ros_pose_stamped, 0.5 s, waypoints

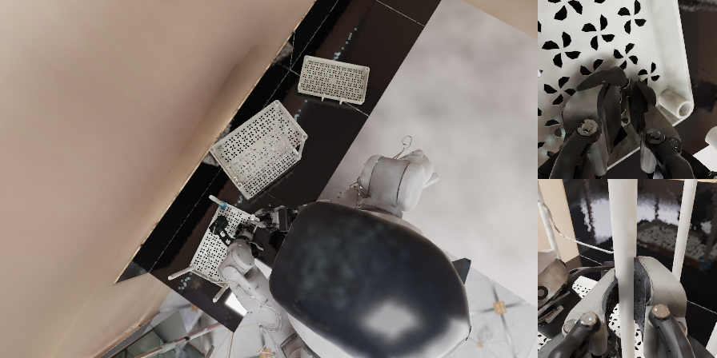R 279 -35 229, 88 46 13, 46 -89 -2, 10. L 298 -4 47, 16 -49 -86, -30 -85 43, 3. Camera 210 -18 1196, 8 -16 -98, -91 -42 0
right_pose: {position: {x: 0.2792, y: -0.0348, z: 0.2291}, orientation: {x: -0.644, y: -0.151, z: -0.727, w: 0.185}}
right_gripper: {position: 0.0101}
left_pose: {position: {x: 0.2981, y: -0.0038, z: 0.0467}, orientation: {x: 0.956, y: -0.128, z: 0.117, w: 0.239}}
left_gripper: {position: 0.0027}

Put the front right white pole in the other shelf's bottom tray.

right_pose: {position: {x: 0.2796, y: -0.0356, z: 0.2326}, orientation: {x: -0.642, y: -0.154, z: -0.729, w: 0.182}}
right_gripper: {position: 0.0000}
left_pose: {position: {x: 0.3008, y: -0.0039, z: 0.0490}, orientation: {x: 0.955, y: -0.127, z: 0.124, w: 0.238}}
left_gripper: {position: 0.0042}
